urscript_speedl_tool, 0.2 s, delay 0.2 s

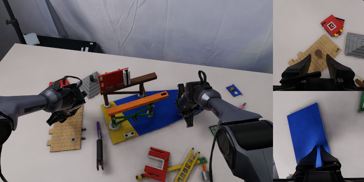R 177 710 451, -4 96 29, 14 29 -95, 9. L -268 676 424, -38 87 32, 63 -1 77, 47. Camera 734, 0 79 61, 100 0 0

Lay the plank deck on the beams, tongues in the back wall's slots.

speedl(in_tool([0.003, 0.000, 0.000, 0.00, 0.00, 0.00]), a=5) # right
rq_move(234) # right
speedl(in_tool([-0.001, -0.002, 0.028, 0.02, 0.04, -0.01]), a=5) # left
rq_move(132) # left
